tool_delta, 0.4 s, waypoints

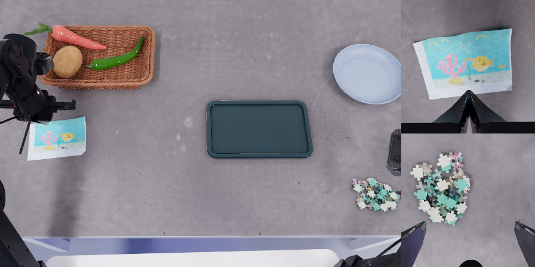R 458 750 248, -3 99 11, 28 -10 96, 88. L -347 750 370, -3 100 0, 100 3 -2, 0. Camera 848, 1 91 41, 100 -1 0

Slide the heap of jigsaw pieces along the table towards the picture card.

R490488515507499469500 L480492497497497486500
